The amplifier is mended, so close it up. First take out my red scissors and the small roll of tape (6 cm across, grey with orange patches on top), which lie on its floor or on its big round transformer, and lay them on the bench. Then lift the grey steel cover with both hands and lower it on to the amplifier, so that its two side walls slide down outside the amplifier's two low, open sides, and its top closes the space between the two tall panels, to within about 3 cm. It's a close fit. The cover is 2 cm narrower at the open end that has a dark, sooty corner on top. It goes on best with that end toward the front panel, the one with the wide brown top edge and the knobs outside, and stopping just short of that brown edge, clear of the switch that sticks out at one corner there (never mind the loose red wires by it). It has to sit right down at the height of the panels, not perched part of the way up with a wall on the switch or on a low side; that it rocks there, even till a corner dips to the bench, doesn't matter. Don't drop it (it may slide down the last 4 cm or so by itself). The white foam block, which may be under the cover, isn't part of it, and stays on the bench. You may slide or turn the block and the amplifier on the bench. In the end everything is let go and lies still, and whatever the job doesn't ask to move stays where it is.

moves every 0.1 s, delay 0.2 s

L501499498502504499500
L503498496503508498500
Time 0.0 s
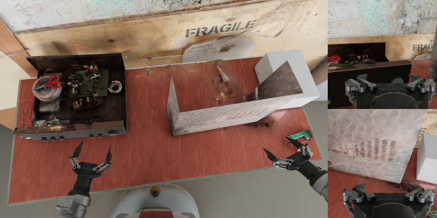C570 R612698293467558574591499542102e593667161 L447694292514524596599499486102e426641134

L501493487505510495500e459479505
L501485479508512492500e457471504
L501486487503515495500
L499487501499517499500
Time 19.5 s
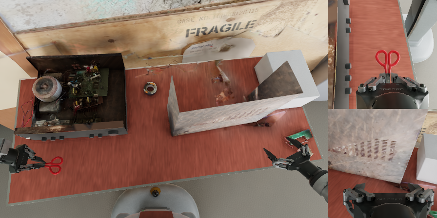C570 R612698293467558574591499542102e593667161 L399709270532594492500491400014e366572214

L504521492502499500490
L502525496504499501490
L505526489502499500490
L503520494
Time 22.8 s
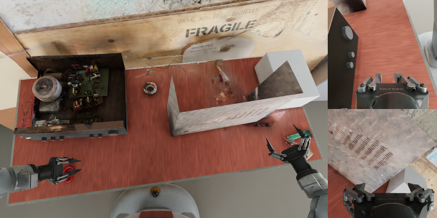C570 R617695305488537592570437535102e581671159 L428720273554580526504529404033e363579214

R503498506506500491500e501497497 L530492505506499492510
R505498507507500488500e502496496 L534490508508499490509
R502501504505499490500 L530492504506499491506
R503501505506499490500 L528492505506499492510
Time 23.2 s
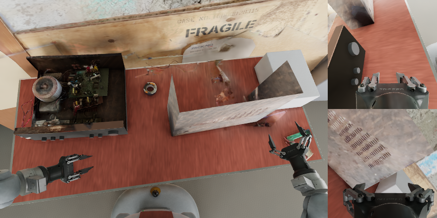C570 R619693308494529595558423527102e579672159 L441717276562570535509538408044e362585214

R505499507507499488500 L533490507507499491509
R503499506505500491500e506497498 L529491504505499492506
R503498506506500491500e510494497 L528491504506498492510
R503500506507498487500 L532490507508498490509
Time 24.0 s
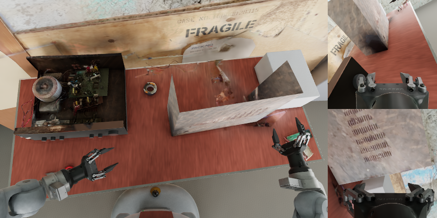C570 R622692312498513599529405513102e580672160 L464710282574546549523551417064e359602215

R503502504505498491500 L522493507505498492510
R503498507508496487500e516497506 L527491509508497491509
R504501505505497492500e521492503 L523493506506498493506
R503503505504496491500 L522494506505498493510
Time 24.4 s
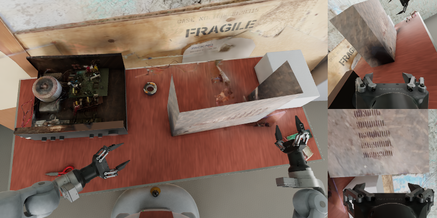C570 R624690315496504600512401505102e584671161 L475706285578532554532555423075e359615215

R503501506506495488500 L527491511507497491509
R504501505505497491500e520493507 L522492508505498493506e508535492
R503500505505496492500e526489507 L520493510506498493510e510535491
R499502505506492489500 L525489514508497491509
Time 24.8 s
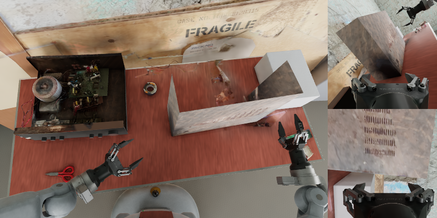C570 R625690317490497599496400496102e591670164 L486702287579518558540557428086e362630215

R502503505505494492500 L521492510506498492507
R503503505505494493500 L520492510506498493509
R499501506507491492500e531489520 L525491514508498492507
R502501506506493494500e530487517 L522491511506499493505
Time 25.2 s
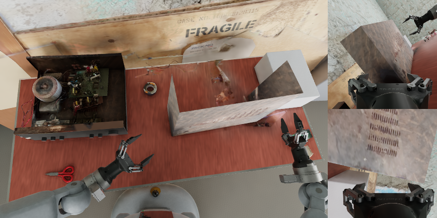C570 R625689319481490598484402487102e600668168 L495699292579504562548559435095e367644213

R500505505505492495500 L519493512505499493500
R497504504507489495500 L524490515507499491500
R500502505505491496500 L521492513506499492500
R500502505504493498500e520492523 L515495513505499494500e520525500
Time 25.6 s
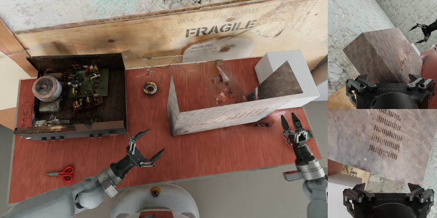C570 R623689321467482593478406474102e610665176 L505694297577489562556559441101e374657213

R497502504505492499500e519492523 L514495512505500495500e520522501
R497503504504493498500 L513494512505500495500
R499503504503495499500 L510496510504500496500
R499502503502496500500 L507497509503500497500
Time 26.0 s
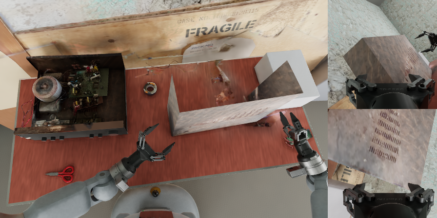C570 R622688322455476586479409464102e617663186 L513691301576477561561557446101e383668214

R499501504502497499500 L505497507502500498500
R498500503502497499500e508495512 L504497506502500498500
R498500503e508495510 L504496504
R498501503501498499500 L504497505502500498500
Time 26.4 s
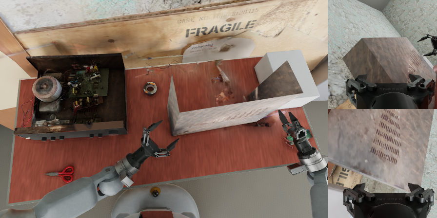C570 R621689323450473582480411459102e619664192 L516690304575472560563557448101e387672216

R497500502502497500500 L504497504
R499500503 L503498504502500498500
R499500503501498500500 L503497504
L502498503
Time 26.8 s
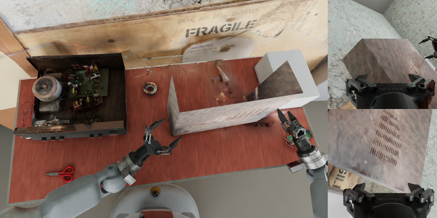C570 R620689324447472580481412456102e621663195 L518689306575469559564557449101e389674217

hold
hold
hold
hold
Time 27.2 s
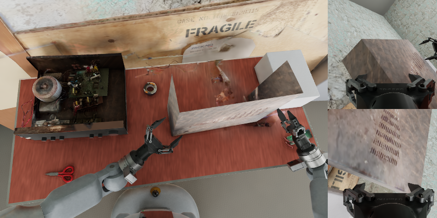C570 R620689325446471579482412455102e621663197 L519689306574468559564557449101e391675218

R498499503 L502499503
R496499505 L505498505
R493498509 L508497507
R492497510 L509496507
R494497507 L506497505
R495498505 L504498504
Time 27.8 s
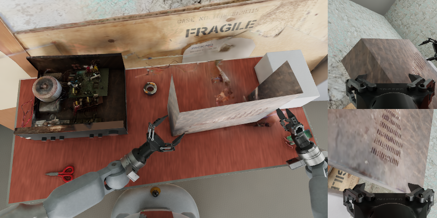C570 R618688327446472579481412456102e621664198 L521688309574468559565557449101e392676219

R495499505e503497502 L505499504
R495498505e504496503 L505498504
R496499505 L504499504
R497498504 L503500503
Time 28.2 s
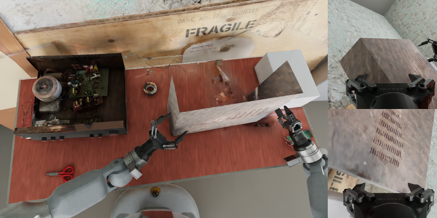C570 R616688329446471579482412456102e621664199 L523687310574468559565557449101e394677220

R497498504 L503499502
R497498504 L504499503
R497498504 L504498503
R498499503 L502499502500500500494
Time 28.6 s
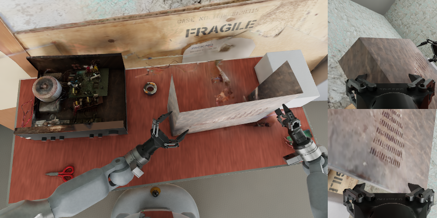C570 R615687331446472579482412456102e622663199 L525686312574468559565557449101e395678221

R498500501 L500500500500500500494
R499500501 L500501500500500500487
L500501500500500500487
L501501499500500500487
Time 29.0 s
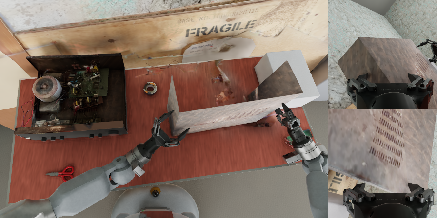C570 R615687332446471579482412456102e622664200 L525686312574468559565557449096e395678222

L502501498500500500487
R498500499 L503502497500501501487
R498500499 L504502496500501501487
R497500499 L505503495499501501487
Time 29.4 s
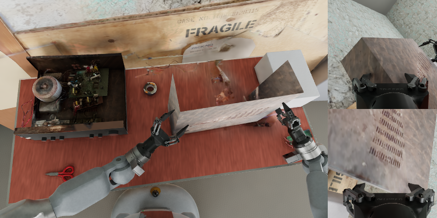C570 R616687332446471579481412456103e622664200 L524685313573467560566556451082e395678222

R497500499 L505503495499502501487
R496500499 L506504494500502501490
R496500499 L506505493500502501493
R496500499 L507505493500502501494
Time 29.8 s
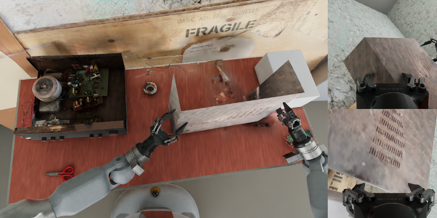C570 R616687332447471580481412456104e622664200 L524685314572467560567556451071e395678222

R495501499 L506505493499502501494
R495501499 L506505494499502501494
R495500499 L506505494499502501504
R495500498 L506505493
R495501498 L506505493
R495500499 L506505493
R495500499 L506505493
R495500498 L506505493
R495500498 L506505493
R495501499 L506505493
R495501499 L506505493
R495500499 L506505493
R495500499 L506505493
R495501499 L506505493
R495501499 L506505493
R495500498 L508505493
R494500498 L510505493
R493500498 L511505493
R492499498 L512505493
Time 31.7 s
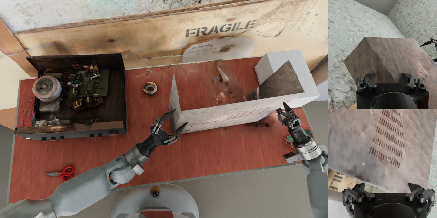C570 R616687332447471580481412456104e622664200 L524685314572466560567556451070e396678222

R491496498 L511502493
R491493498 L509499493500502502500
R490490498 L509496492500503502500
R490488498 L509493491500503501500
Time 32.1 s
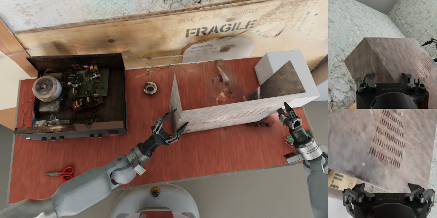C570 R617687332448472581480412457104e622663199 L525685315572467561567556451070e396679222

R490487498501497501500 L509491491
R489486498502497501500e506492498 L509489491
R489487498502497501500e505493500 L509491492501503499500
R488492498502497501500 L508492492501503499500
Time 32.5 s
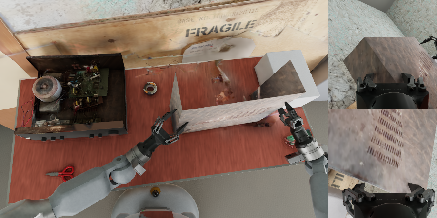C570 R617685332448473581479412458104e623662198 L525684315573469561566557451069e395678222

R488493498502497501500 L508493492
R488493498502497501500 L508493492
R489493498501497502500 L508493492
R489493498501497502500 L508493492
R488493498502497501500 L508493492
R488493498502497501500 L509493492
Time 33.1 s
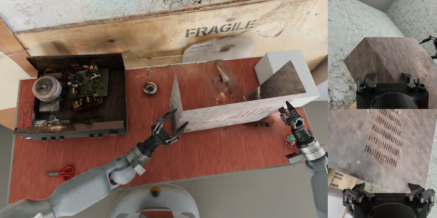C570 R618684332448473581479412458104e624661197 L525684314573469561566557451069e395678222

R489493498502497501500 L509493492
R489493498501496501500 L508493492
R489493498501496502500 L508493492
R489493498502497502500 L509493492
R489493498502497502500 L509493492
R489493498502497501500 L509493492
R489494498502497501500 L509493492
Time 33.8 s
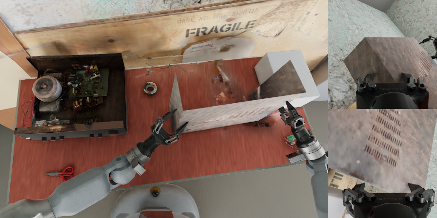C570 R617684332448473581479412457104e624660197 L525684315573469561566557451069e395678222

R489494498502497501500 L509493492
R489493498501497502500 L509493492
R489493497501497502500 L509493492
R494497498501498501500 L504497496500501500514
R500500500500500500500 L500502500500500500512
R508498490 L495499495500501500508
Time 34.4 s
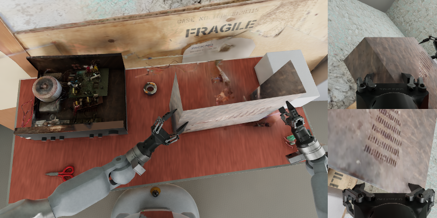C570 R617684332448473581479412457104e624660197 L525684315573469561566557451070e395678222

R516496479 L489498491
R520493473501501495500 L484496486501502501500
R519489471503502491500 L482493483502504502500
R516489474503502491500 L483493486501504503500
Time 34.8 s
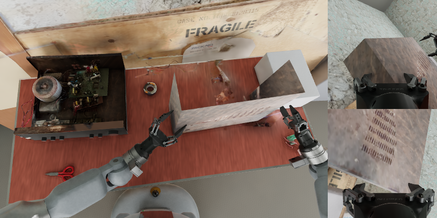C570 R620683327447473581479412457103e625658194 L522685312574470560565557450080e392676221

R509485477505503488500 L482494485502505505500
R504479477507504484500 L479493481504507507500
R496473479509504484500 L480498486506506510494
R490471482510503484500 L485501491507504510494
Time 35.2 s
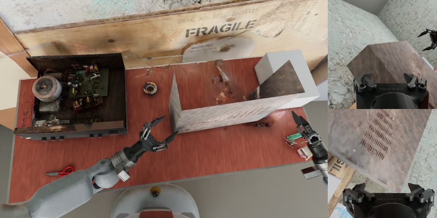C570 R625677316447476581463420452103e627650185 L514684306580474554557563447080e383667219

R483471486510501485500 L490503496506502509482
R479471490511500487500 L492505500505501510485
R484479494508499491500 L495502501504500507490
R482481497507498492491 L493501500503499506484
